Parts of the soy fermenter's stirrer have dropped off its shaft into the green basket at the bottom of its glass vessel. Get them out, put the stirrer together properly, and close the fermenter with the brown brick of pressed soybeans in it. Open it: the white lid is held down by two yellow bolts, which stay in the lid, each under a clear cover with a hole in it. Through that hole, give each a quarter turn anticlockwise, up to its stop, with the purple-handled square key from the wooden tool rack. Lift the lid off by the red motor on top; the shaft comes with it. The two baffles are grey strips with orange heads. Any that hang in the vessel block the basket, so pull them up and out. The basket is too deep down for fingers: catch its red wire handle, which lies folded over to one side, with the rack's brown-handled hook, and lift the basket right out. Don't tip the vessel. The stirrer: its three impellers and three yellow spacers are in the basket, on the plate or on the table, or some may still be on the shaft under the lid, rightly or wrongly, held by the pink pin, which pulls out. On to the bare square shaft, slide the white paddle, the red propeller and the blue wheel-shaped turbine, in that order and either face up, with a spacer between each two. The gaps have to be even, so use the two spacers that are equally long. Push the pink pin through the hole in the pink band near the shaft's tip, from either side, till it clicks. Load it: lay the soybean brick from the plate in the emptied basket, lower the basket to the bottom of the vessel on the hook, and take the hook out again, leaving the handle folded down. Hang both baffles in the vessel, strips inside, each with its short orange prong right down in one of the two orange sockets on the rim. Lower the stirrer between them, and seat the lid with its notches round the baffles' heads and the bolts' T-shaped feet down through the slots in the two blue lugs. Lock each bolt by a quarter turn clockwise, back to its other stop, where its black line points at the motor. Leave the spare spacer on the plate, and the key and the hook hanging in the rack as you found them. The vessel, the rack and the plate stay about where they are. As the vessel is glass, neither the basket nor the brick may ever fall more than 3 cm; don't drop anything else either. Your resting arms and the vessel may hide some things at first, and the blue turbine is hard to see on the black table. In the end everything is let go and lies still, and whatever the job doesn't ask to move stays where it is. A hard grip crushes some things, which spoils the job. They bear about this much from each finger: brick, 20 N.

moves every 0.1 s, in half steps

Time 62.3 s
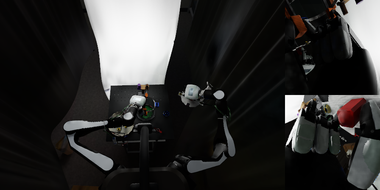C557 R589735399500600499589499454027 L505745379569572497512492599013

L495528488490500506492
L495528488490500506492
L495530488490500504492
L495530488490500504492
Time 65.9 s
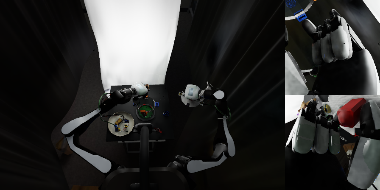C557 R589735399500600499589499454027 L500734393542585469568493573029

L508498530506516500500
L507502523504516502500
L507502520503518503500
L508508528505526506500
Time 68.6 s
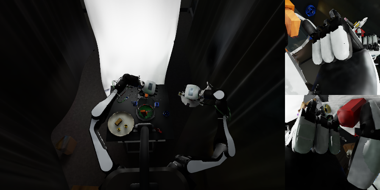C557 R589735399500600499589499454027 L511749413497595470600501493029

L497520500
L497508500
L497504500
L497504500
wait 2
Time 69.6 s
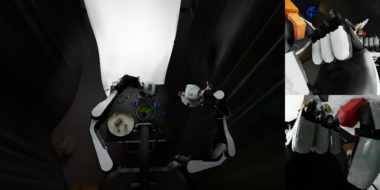C557 R589735399500600499589499454027 L511751413497595470600501493013

L500498500500500500492
L500498500502500499492
L498476501
L500454500
L500426500
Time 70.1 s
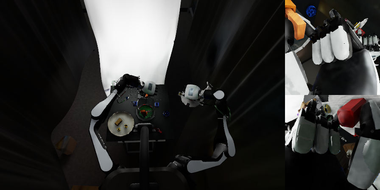C557 R589735399500600499589499454027 L511749412496595470600502494013

L498406501
L500400503
L503402503
L505426503500492497492
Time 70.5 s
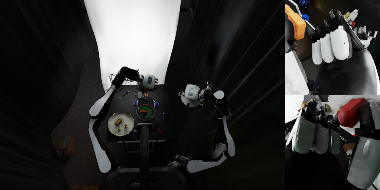C557 R589735399500600499589499454027 L509730413497595469600501495013

L508448503500484497492
L508472506503468497492
L507488505503456497492
L507492505505446496492
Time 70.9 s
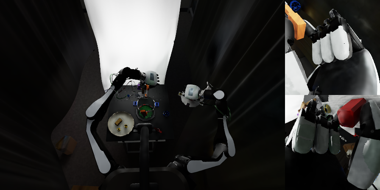C557 R589735399500600499589499454027 L511726414505595468598503522013

L502492509505438496492
L505490506505440493492
L511488504506446492492
L513490502506450495492
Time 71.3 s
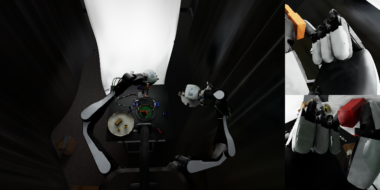C557 R589735399500600499589499454027 L510726416520595474577501564013

L514490501503452497492
L516492497502448499492
L516496497500444500492
L523498493501444502492
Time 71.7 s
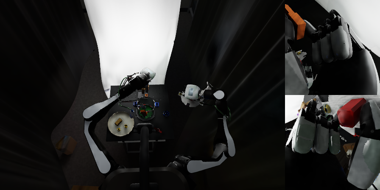C557 R589735399500600499589499454027 L509725419532594488541498591013

L526498493498440501492
L525500492497450503492
L526502491497460503492
L519522494498476501492
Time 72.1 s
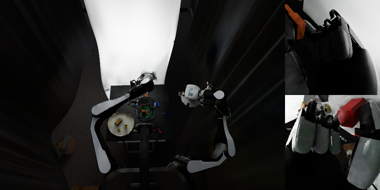C557 R589735399500600499589499454027 L512725419534594499509498600013

L515540495498488501492
L509566492
L503580495
L501574492
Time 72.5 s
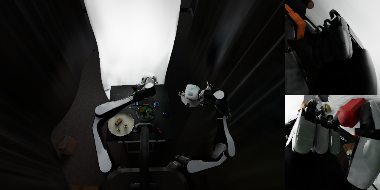C557 R589735399500600499589499454027 L514737418534594500504499600013

L498560486
L498532491
L499510496
hold
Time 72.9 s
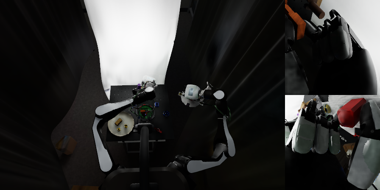C557 R589735399500600499589499454027 L513743417533594499505500600013

hold
hold
L502498499500504500492
L502500496500508500492
L502502493500510500492
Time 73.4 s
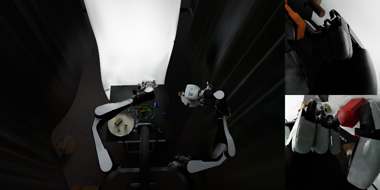C557 R589735399500600499589499454027 L514743417533594498507499600013

L499504493497510500492
L497508497
L497510500
L498512501
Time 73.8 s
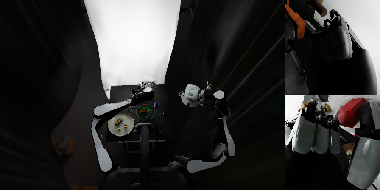C557 R589735399500600499589499454027 L514744416533594496511500599013

L500514500
L499512498
L499506498
hold
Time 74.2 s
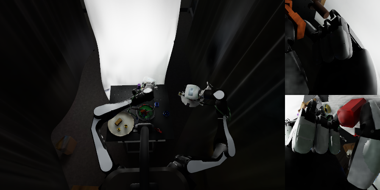C557 R589735399500600499589499454027 L514746416533594496511501599013

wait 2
L500510500
L500518500
L502524499
L502526499
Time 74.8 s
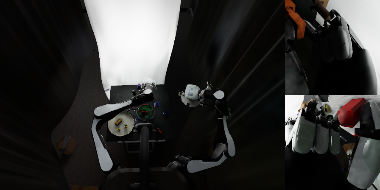C557 R589735399500600499589499454027 L514748416533594496511500599012

L502516499
L500506500
hold
hold
L502500499500500500526
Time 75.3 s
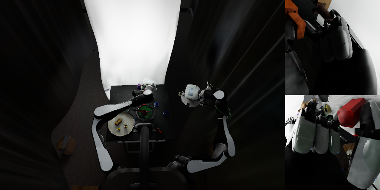C557 R589735399500600499589499454027 L514750416533594496512500599012

L502500499500500500526
L500500500500500500517
L500500500500500500511
L500500500500500500507
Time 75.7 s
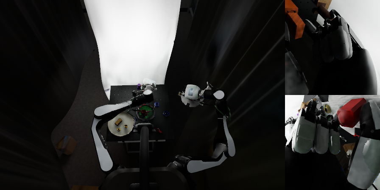C557 R589735399500600499589499454027 L514750416533594496512500599026

L500500500500500500506
L500500500500500500505
hold
L500478500
L500456500
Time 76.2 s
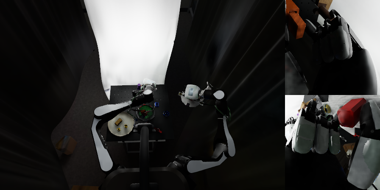C557 R589735399500600499589499454027 L513750415532594495512501599027

L501440502
L501434504
L501460502
L501484502
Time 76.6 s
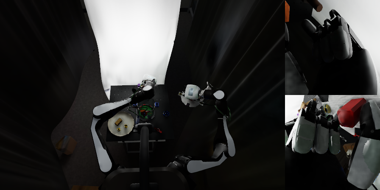C557 R589735399500600499589499454027 L514739416533594496512500599027

hold
hold
hold
L493492525501498504510
L486480554501498507510
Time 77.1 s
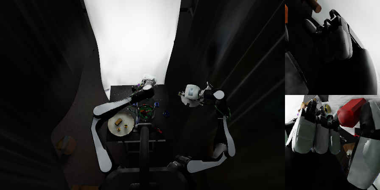C557 R589735399500600499589499454027 L512739418531595495512501599029

L483480575501496507509
L486484581502496506507
L491514566501498504505
L497540548501498504505
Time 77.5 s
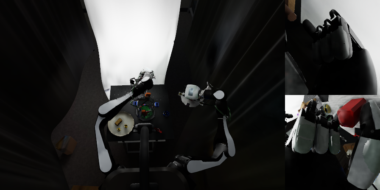C557 R589735399500600499589499454027 L508738432526596498510500600033

L500534524500498503505
L505518506
L506504500
L507496502
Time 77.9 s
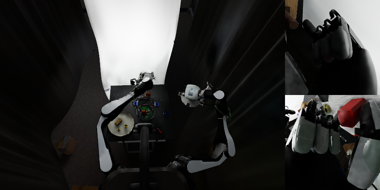C557 R589735399500600499589499454027 L508742434525597496509502600033

L504498502
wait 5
L510514505503498500500
L520530511
L522540507501498502500
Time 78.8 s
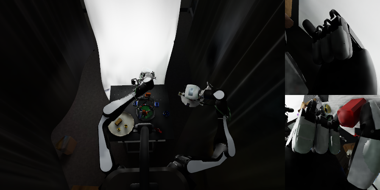C557 R589735399500600499589499454027 L510744436526597500507498600033

L520548501
L511542498
L506536498
L502524499
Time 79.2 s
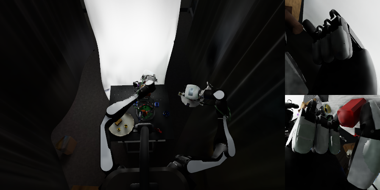C557 R589735399500600499589499454027 L512751436525597500507499600033

L499512498
hold
hold
hold
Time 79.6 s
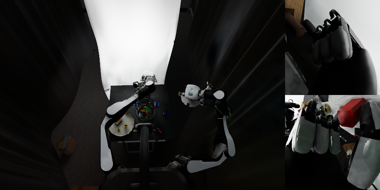C557 R589735399500600499589499454027 L512752436525597499507499600033

L500502500500500500464
L500500500500500500464
L500500500500500500479
L500500500500500500487
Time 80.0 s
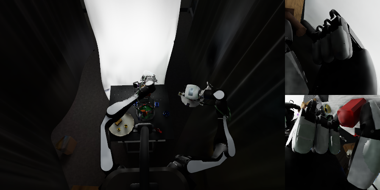C557 R589735399500600499589499454027 L512752436525597499507499600018

L500500500500500500487
L500500500500500500487
L498490494
L498482489497500500490
L496478477
L498472470
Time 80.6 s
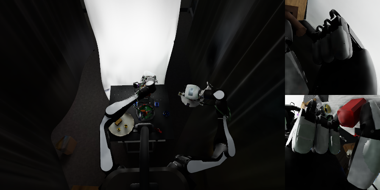C557 R589735399500600499589499454027 L512750433525597498507501600018

L494460468
L491448471
L490420482
L492402491
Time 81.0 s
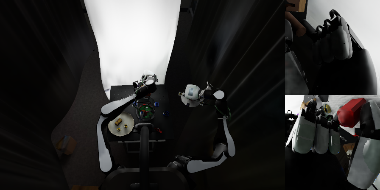C557 R589735399500600499589499454027 L512739427524597497508502600018

L496388495
L499386496
L493386474503524497490
L486384454503548497490
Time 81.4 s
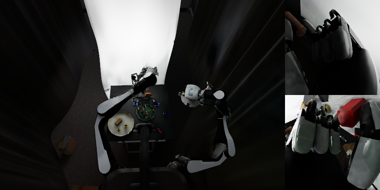C557 R589735399500600499589499454027 L512718423523597493520502598018

L480388443503560495490
L461392446503560495490
L462426453502558493490
L466458461502558493490
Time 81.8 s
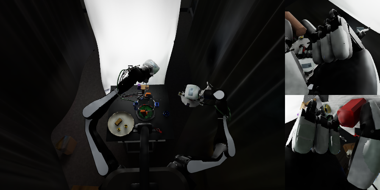C557 R589735399500600499589499454027 L509700411518597484564501577018

L477512467500562494490
L484552472499562496490
L486588481497558497490
L486608483494554500490
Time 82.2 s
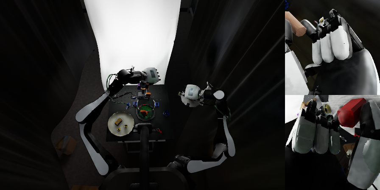C557 R589735399500600499589499454027 L510709404510597479593499537018

L483610493494532500490
L483606499494510502490
L484598503
L490592501
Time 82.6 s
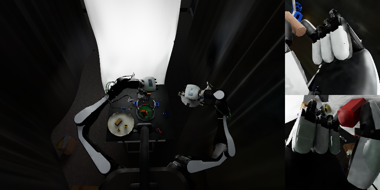C557 R589735399500600499589499454027 L509727404507597476596500527018

L495584497
L496578498
L496546498
L494518500
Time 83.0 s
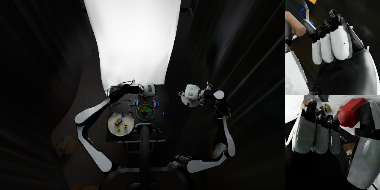C557 R589735399500600499589499454027 L508741403506597475596501527018

hold
hold
hold
L499518498502502496490
L497536500503504492490
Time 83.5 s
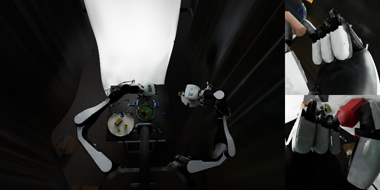C557 R589735399500600499589499454027 L509741404508597477596498526018

L493546501
L489550502
L491530511
L492514518
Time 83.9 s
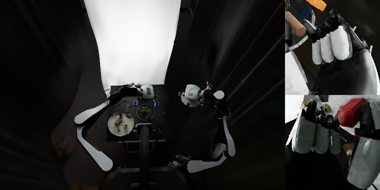C557 R589735399500600499589499454027 L508749404509597476597497525018

L491504523
L493502525
L497494515
L501486507
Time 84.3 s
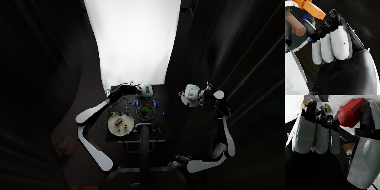C557 R589735399500600499589499454027 L506749407510596475597497526018

L501476504
L501470504
L502464499
L503458492
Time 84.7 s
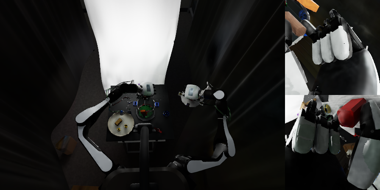C557 R589735399500600499589499454027 L508743406509596474597497525018

L504458486
L504460480
L505470469
L511476461
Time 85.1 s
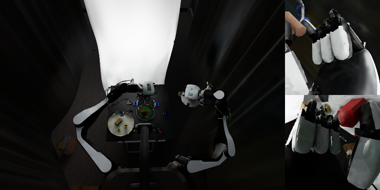C557 R589735399500600499589499454027 L508737402509597476596497526018

L511480464
L508480469
L504476483
L500474494
